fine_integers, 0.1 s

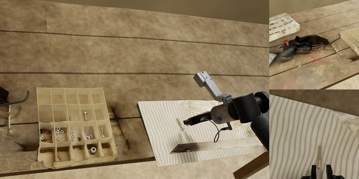R 578 -387 67, 35 9 -93, 24 -97 0, 17. L 365 438 226, 77 -29 -57, -36 -93 -1, 70. Camera 153 200 849, 54 -39 -75, -23 -92 32
57801,-38678,6708,-30195,-3738,-5633,1653,36490,43811,22624,26072,-4897,13704,7040

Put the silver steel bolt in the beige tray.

58819,-38333,4699,-30290,-3366,-5638,1541,36490,43811,22624,26072,-4897,13704,7040
